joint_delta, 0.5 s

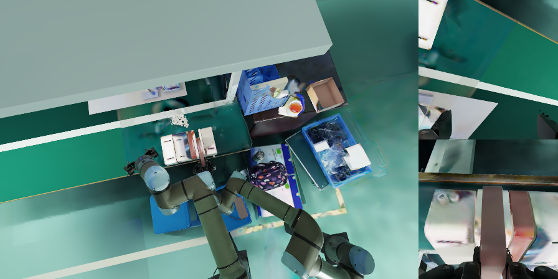R joints 139 -33 54 -151 -124 35, 627 394 141, 76 3 -65, -5 100 -1, 22. L joints 103 -76 77 -126 -71 -8, 652 679 415, 44 45 -78, -51 84 19, 88. Camera 461 381 1378, 22 -3 -97, -16 -99 0

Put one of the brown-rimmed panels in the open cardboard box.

R502480491527499502478
